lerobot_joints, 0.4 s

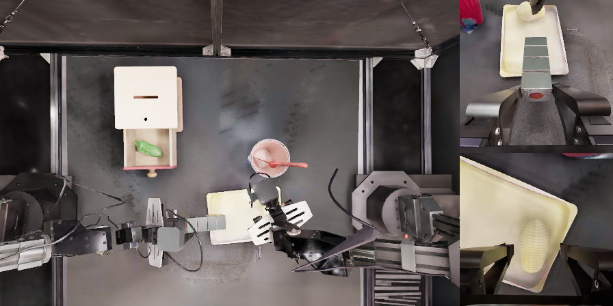R joints 5 5 33 -7 51 72, -9 -144 47, 8 3 -100, 46 -89 1, 52. L joints -6 -2 51 -20 -6 10, -28 69 78, -4 -70 -72, -100 -2 8, 35. Camera 148 0 826, 0 -4 -100, 0 -100 4
{"right_j1.pos": 5.1, "right_j2.pos": 5.4, "right_j3.pos": 33.3, "right_j4.pos": -6.8, "right_j5.pos": 50.6, "right_j6.pos": 72.1, "right_grip.pos": 99, "left_j1.pos": -5.8, "left_j2.pos": -1.9, "left_j3.pos": 51.4, "left_j4.pos": -20.3, "left_j5.pos": -5.5, "left_j6.pos": 10.2, "left_grip.pos": 66}

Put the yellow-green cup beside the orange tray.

{"right_j1.pos": 4.8, "right_j2.pos": 7.8, "right_j3.pos": 34.8, "right_j4.pos": -7.1, "right_j5.pos": 46.1, "right_j6.pos": 72.5, "right_grip.pos": 92, "left_j1.pos": 0.8, "left_j2.pos": -5.7, "left_j3.pos": 34.5, "left_j4.pos": -10.1, "left_j5.pos": 44.4, "left_j6.pos": 1.7, "left_grip.pos": 0}
